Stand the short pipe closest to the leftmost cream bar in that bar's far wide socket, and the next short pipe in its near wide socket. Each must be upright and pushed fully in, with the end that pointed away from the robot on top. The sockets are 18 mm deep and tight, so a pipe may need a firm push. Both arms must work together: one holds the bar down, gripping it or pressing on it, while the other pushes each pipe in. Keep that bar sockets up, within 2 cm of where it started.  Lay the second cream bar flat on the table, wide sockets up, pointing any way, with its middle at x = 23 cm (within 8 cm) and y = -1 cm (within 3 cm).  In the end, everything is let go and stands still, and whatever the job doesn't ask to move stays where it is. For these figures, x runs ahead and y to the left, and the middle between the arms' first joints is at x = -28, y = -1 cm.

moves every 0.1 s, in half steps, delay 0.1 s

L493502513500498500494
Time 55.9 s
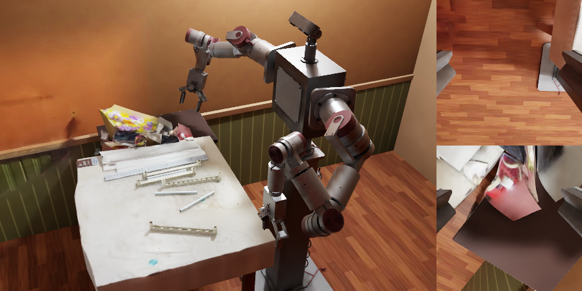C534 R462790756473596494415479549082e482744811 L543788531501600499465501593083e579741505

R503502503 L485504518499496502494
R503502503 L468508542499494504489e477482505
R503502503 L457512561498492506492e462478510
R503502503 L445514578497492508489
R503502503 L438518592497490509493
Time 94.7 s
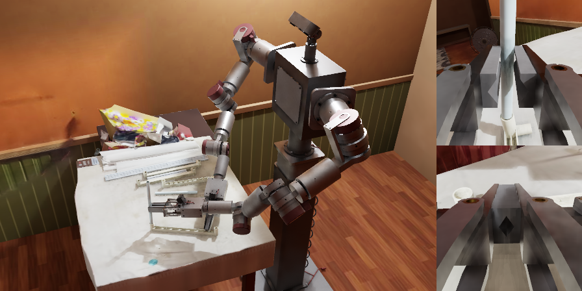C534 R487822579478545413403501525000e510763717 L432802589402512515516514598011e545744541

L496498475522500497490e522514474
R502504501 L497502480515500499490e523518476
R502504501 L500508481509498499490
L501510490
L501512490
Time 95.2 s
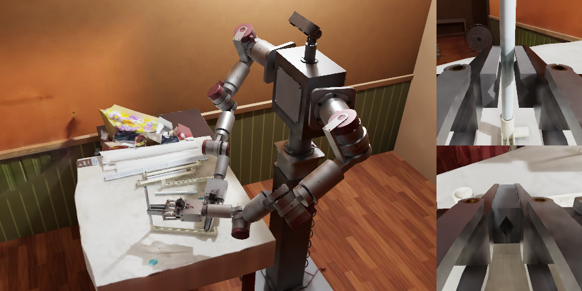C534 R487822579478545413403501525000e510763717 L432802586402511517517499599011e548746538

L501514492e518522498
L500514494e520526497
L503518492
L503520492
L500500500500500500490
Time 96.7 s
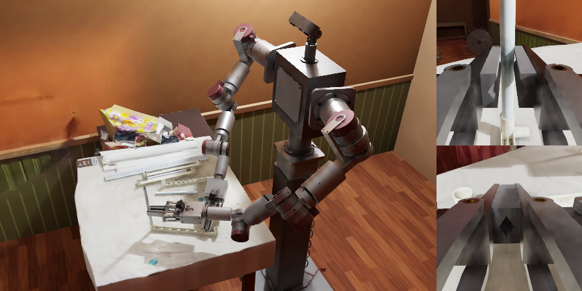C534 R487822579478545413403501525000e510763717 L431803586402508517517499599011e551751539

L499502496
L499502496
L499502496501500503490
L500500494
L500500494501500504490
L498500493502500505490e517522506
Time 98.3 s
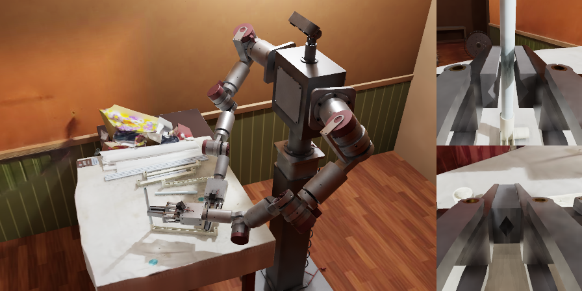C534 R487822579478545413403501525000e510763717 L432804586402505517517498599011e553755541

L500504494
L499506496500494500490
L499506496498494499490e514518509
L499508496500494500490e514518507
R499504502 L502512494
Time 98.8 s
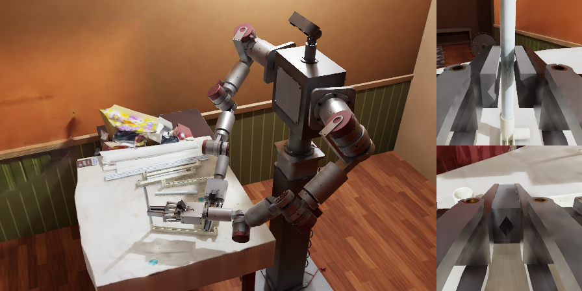C534 R487822579478545413403501525000e510763717 L431804586401504513513499599011e555757543

R499504502 L502514494501496498490
L500514494501494498490
L500500500500500500490
L500500500500500500490
L499504496
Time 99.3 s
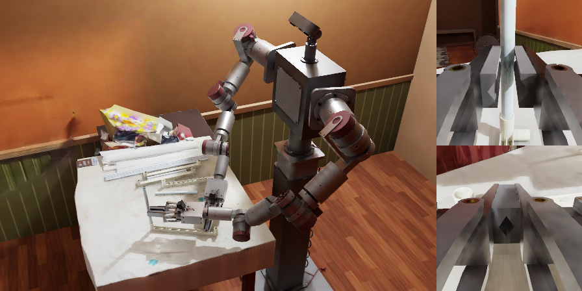C534 R487822579478545413403501525000e510762717 L431804586401503511511499599011e555759545

L499504496
L499504496
L501504496
L501502496
L500504494
L500504494
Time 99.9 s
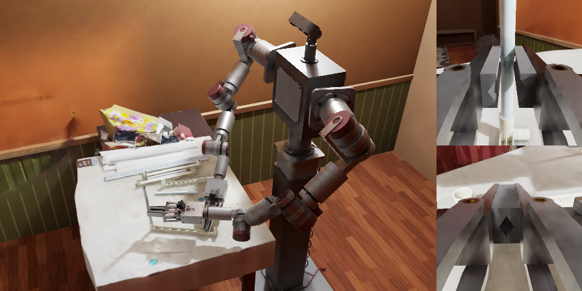C534 R487822579478545413403501525000e510762717 L431804586401503510510499599011e555759545

L499504496
L502506494
L503508492
L503510492
L505512493499500496490
L505512491
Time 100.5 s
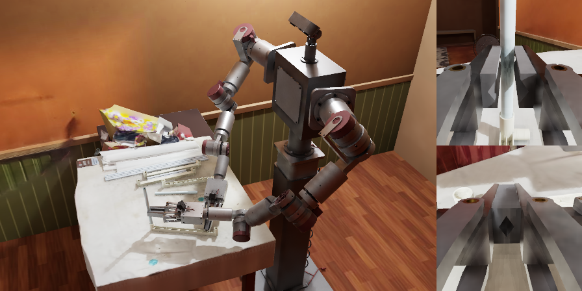C534 R487822579478545413403501525000e510762717 L431804586401503510510499599011e556759545

L505512491
L507514492e515512495
L507516492e517514493
L508520490499498496490
L505520493
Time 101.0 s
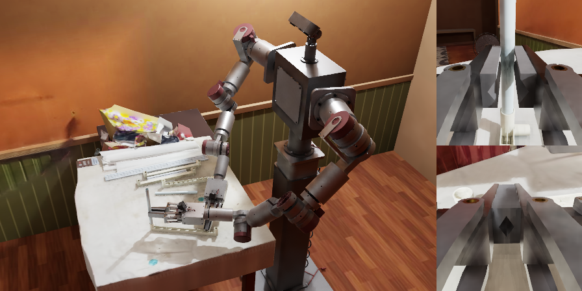C534 R487822579478545413403501525000e510762717 L432805586401504511511499599011e557760545

L504520495500500494490
L503516492
L503516492
R499504502 L502518494
L502514494
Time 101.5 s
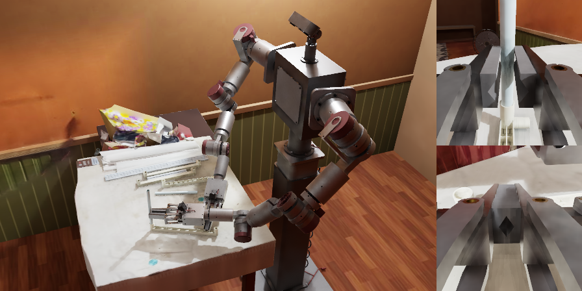C534 R487822579478545413403501525000e510762717 L432807586401505511511499599011e557760545

L503512492e510506495
L503512492
L505514493
L504512495
L503512492
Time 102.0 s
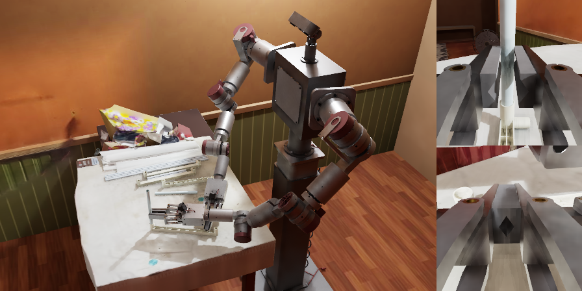C534 R487822579478545413403501525000e510762717 L432807586401505511511499599011e558761545

L503512492
L502512494
R501502503 L498502495499500496538
L494490494499500496538
R501504503 L493488491500498500529
R499504502 L491486488501498503509
L497492490
L497494490
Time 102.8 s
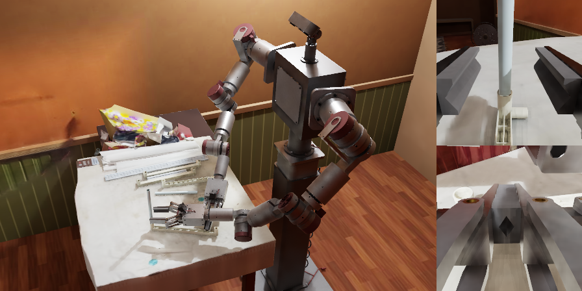C534 R487822579478545413403501524000e510763717 L433810587401510512512498599048e558761544

L495494490
L495494490
L497494490
L497492490
L495494490
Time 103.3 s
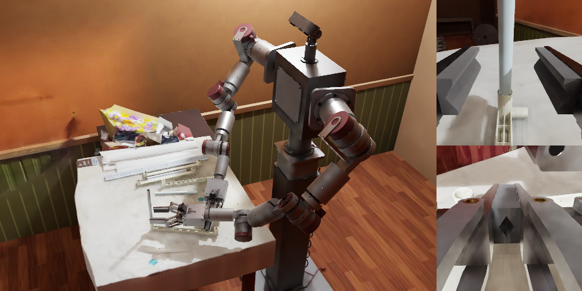C534 R487822579478545413403501525000e510763717 L433810587401510512512498599048e558761543

R502504501 L494494492
L496492492
L497492490
L497494490
R499504502 L496494492
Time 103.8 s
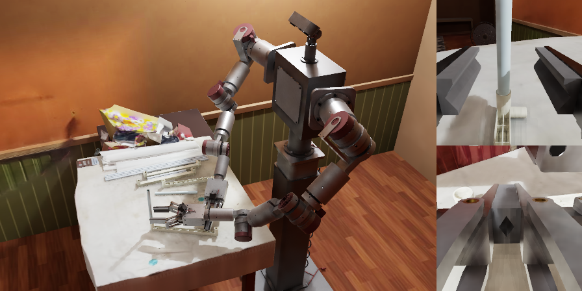C534 R487822578478545413403501525000e510762717 L433810587401510512512498599048e558761543

L496494492
L495494490
L495494490
L497492490
L497492490
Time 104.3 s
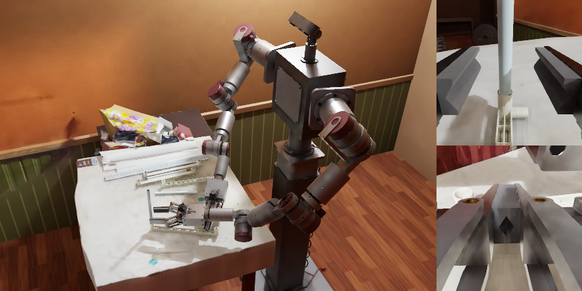C534 R487822578478545413403501525000e510762717 L433810587401510512511498599048e558761543

L495494490
L495494490
R501502503 L497494490
L496494492
R499504502 L495494490
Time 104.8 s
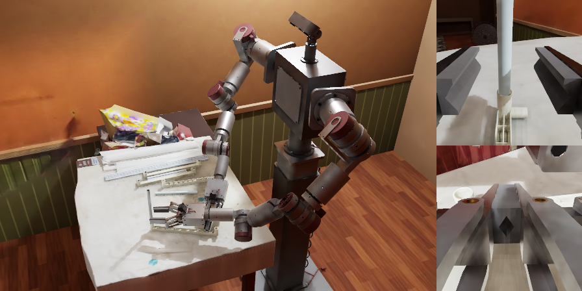C534 R487822579478545413403501524000e510762717 L433810587401510512511498599048e558761543

L497494490
L497492490
L496492492
L494494492
L495494490
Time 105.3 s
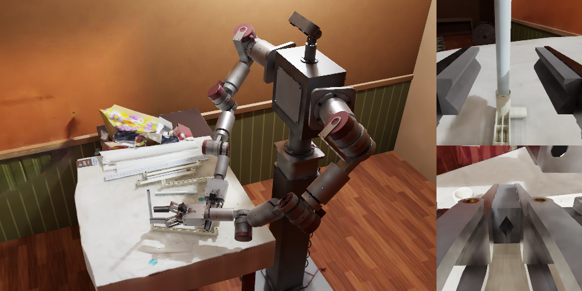C534 R487822578479545413403501524000e510762717 L433810587401510512512498599048e558761543

L497494490
L496492492
L496492492
L497494490
L495494490
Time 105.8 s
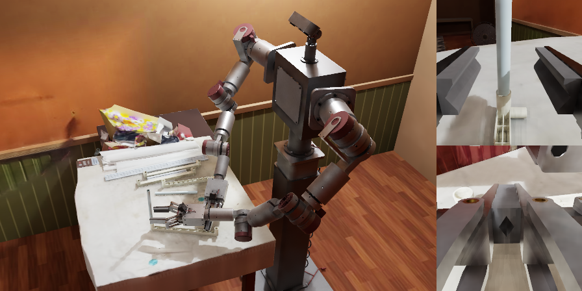C534 R487822578479545413403501524000e510762717 L433810587401510512512498599048e558761543

L495494490
L497494490
L497492490
R501504503 L496494492
R501504503 L494494492
L495494490
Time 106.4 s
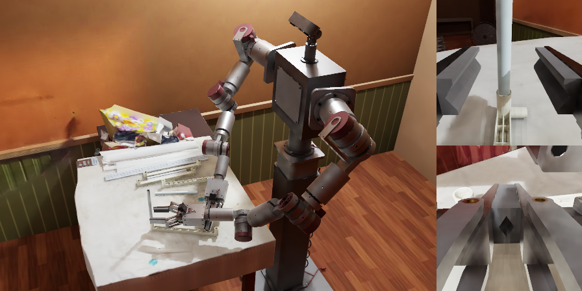C534 R487822578478545413403501524000e510762717 L433810587401510512512498599048e558761543

L497494490
L497492490
R499502502 L501492490
L505492491
R502496507 L517490487
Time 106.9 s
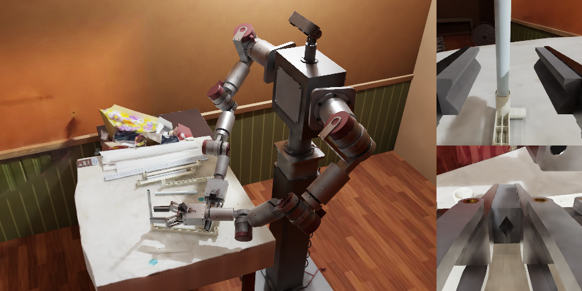C534 R487822579478545413403501524000e510763718 L434809587401510512512498599048e559761542

R504488514 L526490486
R500484530503502499514 L534490482
R500478540503504499506e521542548 L540488482
R491478556504514495507e543546547 L536492481498498493491
R485484565507524487500 L530494481496500486491
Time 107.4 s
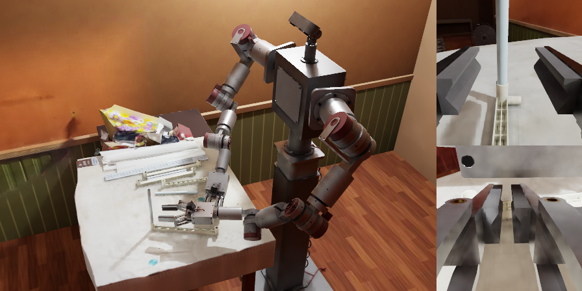C534 R488817585477547415404501527007e513769724 L442808587401511512512499599046e563760535

R473490569512536485506 L521496478495502473486
R469490570513544481506 L512500477493502461491
R470488566514546479508e533492480 L504496476493502453486e486440449
R468490565514548478506e509482469 L502496477493504449491e458414462
R463484563515546482508 L499492478495502447486
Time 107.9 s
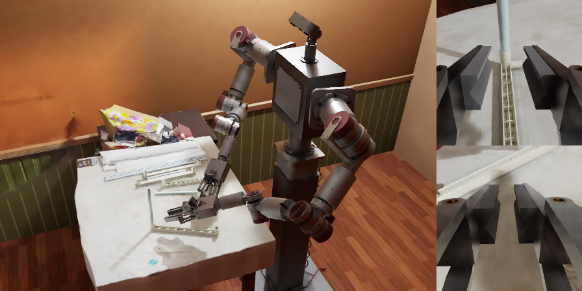C534 R479815604458562434422512561014e524772725 L449810585412544515518503598025e563749524

R463482561514546479506 L495488477491502448491
R466482560514548479509 L492484480491504448489
R466482560514548479506e445444451 L490484481490502456493
R474482531510524491500 L488476487495500471500
R472480532508526490506 L490476492495500466494
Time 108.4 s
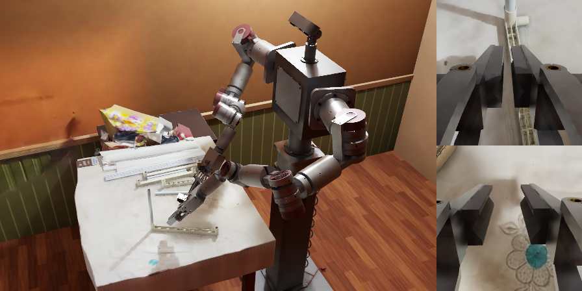C534 R471813620449577462456515589024e520762714 L451812581441580513525503597006e545720527

R467486556510542482506 L494494481491500461495
R475484534508526490500 L494484500496500469500
R477492530508522490500 L500494513501500473500
R471504551512532485500 L504510506497500471500
R467512550510526489500 L511526512498498480500
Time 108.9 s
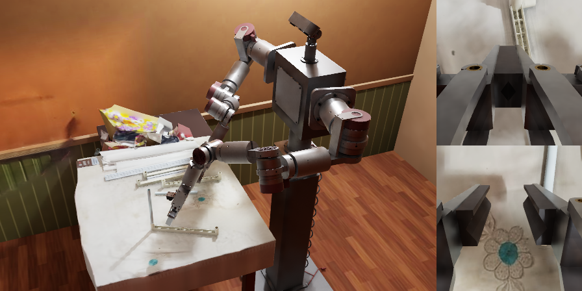C534 R465812632452586484484510598029e513752708 L451812578466594508529502596000e536710543

R471526541509518493500 L512536519500498489500
R475538527506510494500 L510534508
R481536512 L507530509
R487528506 L504522501
R493518502 L503514499
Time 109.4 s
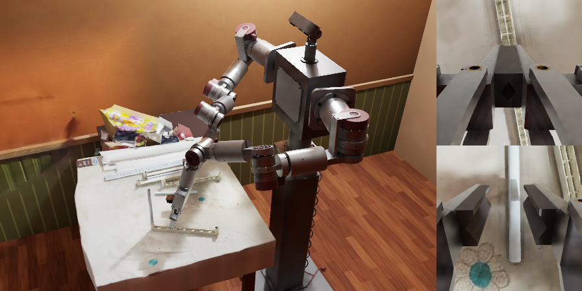C534 R459820639456590494496505600029e510748707 L453820583473596509529500596000e533716553

R496508499 L499504496
L498498495
L496496492
L498496493
L496496492
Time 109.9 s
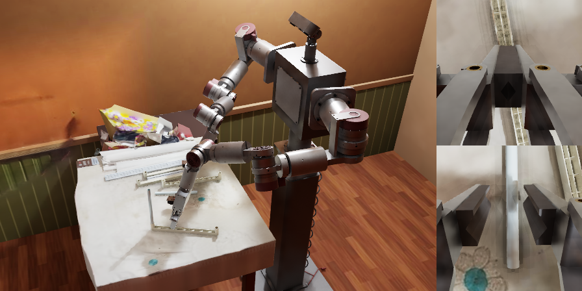C534 R459822639456590494496505600029e509748707 L454822584474596509529500596000e533717553

L496496492
L496496492
L496496492
L496496492
L498496493
L496496492
L496496494
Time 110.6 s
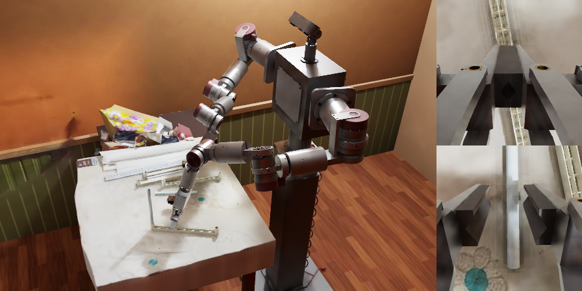C534 R458822639456590494496505600029e509748707 L454822584474596509530500596000e533717553

L496496494
L496496492
L496496492
L498496493
L498496493
L496496492
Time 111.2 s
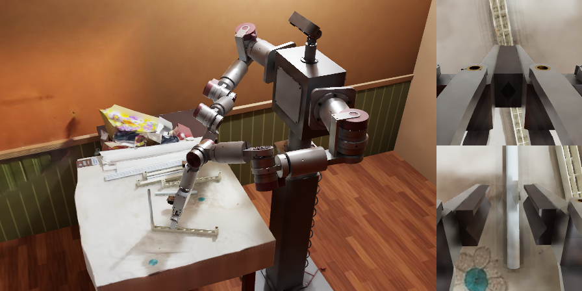C534 R458822639456590494496505600029e509748707 L454822584474596509530500596000e533717553

L496496492
L496496492
L496496492
L496496492
L496496492
L496496492
L496496494
L496496494
L496496492
L498496493
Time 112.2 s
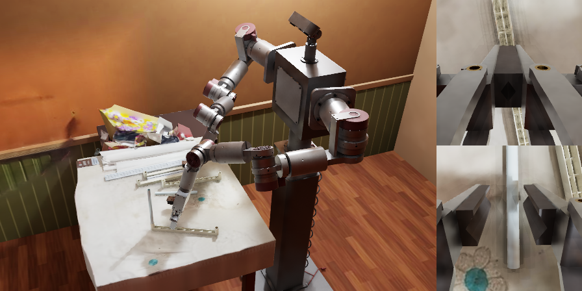C534 R458822639456590494496505600029e509748707 L454822583473596508529500596000e533717553

R499498504500500494500 L498496493
R498498506500500489500 L496496492
R494496506500500489500 L496496492
R495496507500500489500 L496496492
R496498505500500494500 L496496492
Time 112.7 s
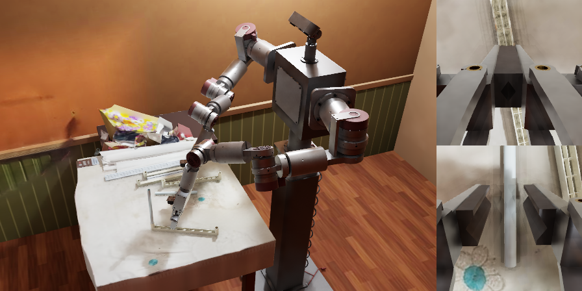C534 R458821640462592494495505600029e507747707 L454822584474596508530500596000e533717553

L496496492
L496496492
L496496492
L499498496
hold
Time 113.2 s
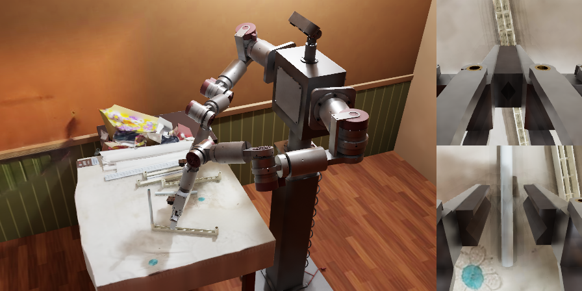C534 R458821641464593494496505600029e506746707 L454822583474596508529500596000e533717553

hold
hold
hold
R498506499
R496514499499502502500
R494516498
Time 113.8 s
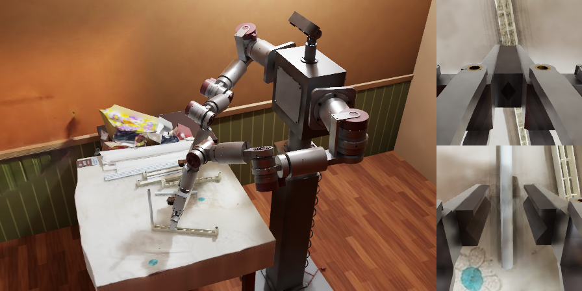C534 R457822641464593494496505600029e506746707 L454822583474596508529500596000e533717553

R494516498
R496510499
hold
hold
hold
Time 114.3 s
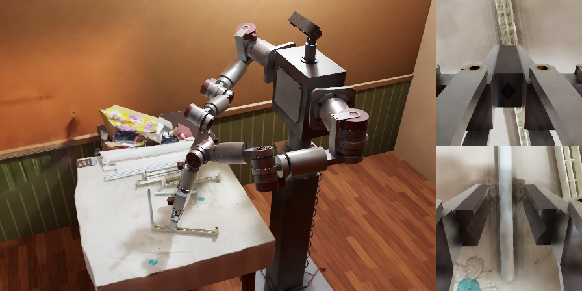C534 R456825641463593494497505600029e506746707 L454822583474596508529500596000e533717553

R500500500499498502500
R499502502
R499508502
R497506501
R499504502
R500502500
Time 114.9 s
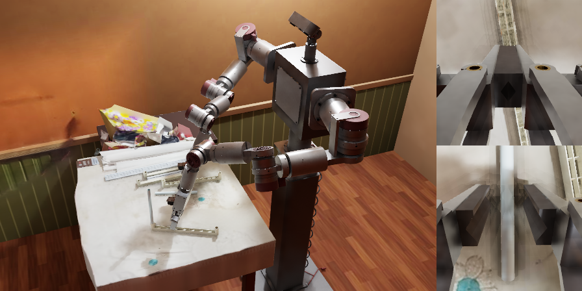C534 R456825640463593493496506600029e507747708 L454822583474596508529500596000e533717553

R500504500
R500504500
R500504500
R500504500
R499504502
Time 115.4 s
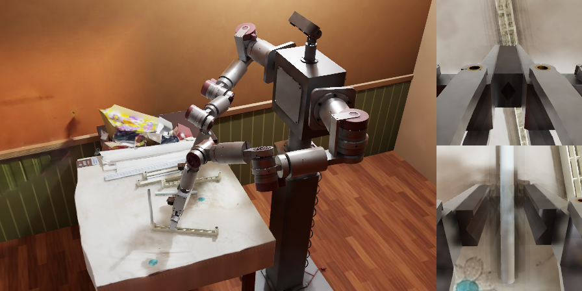C534 R456826640463593493495506600029e507747708 L454822583474596508529500596000e533717553

R499504502
R499506502
R500506500
R500500500
R500500500
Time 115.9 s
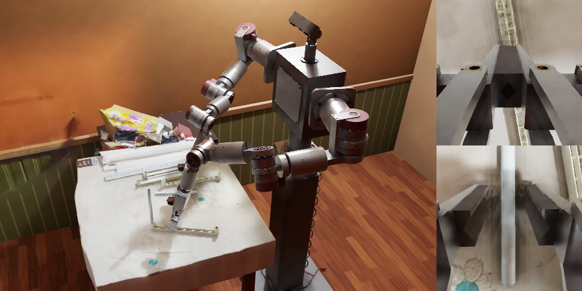C534 R456827640463593493495506600032e507747708 L454822583474596508529500596000e533717553

hold
R502500501
R502498501
hold
R499498502500500500469
R499496502500500500469
R500498500500500500481
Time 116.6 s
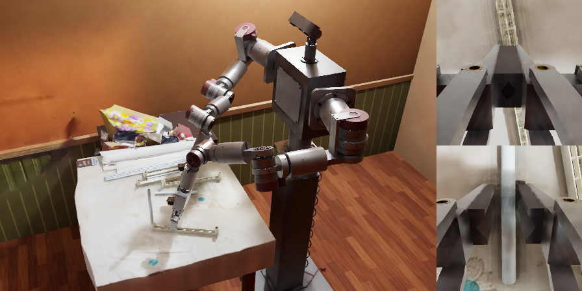C534 R456826640463592493495506600015e507747708 L454822583474596508529500596000e533717553

R500500500500500500490
R500500500500500500490
R500500500500500500490
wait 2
R509500503501500496509
R518500504501500492500
R535500508500500483500
R549502511502500477500
